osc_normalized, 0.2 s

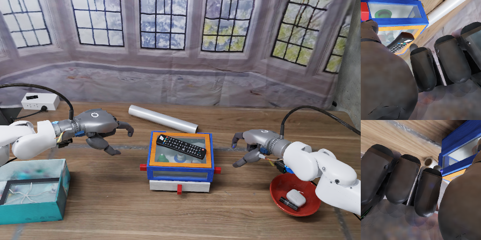R 592 -176 162, 11 30 -95, -99 6 -9, 59, tips -56 -127 238, -53 -201 238, -17 -140 136, 2 -141 135, 18 -144 125. L 603 193 202, 20 -32 -93, 83 -45 33, 56, tips -67 132 230, -65 198 229, -28 144 137, -6 148 132, 11 151 128. Camera -40 31 918, 72 -2 -69, 0 -100 3

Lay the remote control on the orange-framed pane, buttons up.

[0.000, 0.000, 0.000, 0.000, 0.000, 0.000, -0.25, 0.000, 0.000, 0.000, 0.000, 0.000, 0.000, 0.000, 0.000, 0.000, 0.000, 0.000, 0.000, 0.000, 0.000, 0.000, -0.004, 0.038, 0.000, -0.002, -0.019, 0.005, -0.20, 0.000, 0.000, 0.000, 0.000, 0.000, 0.000, 0.000, 0.000, 0.000, 0.000, 0.000, 0.000, 0.000, 0.000, 0.000]
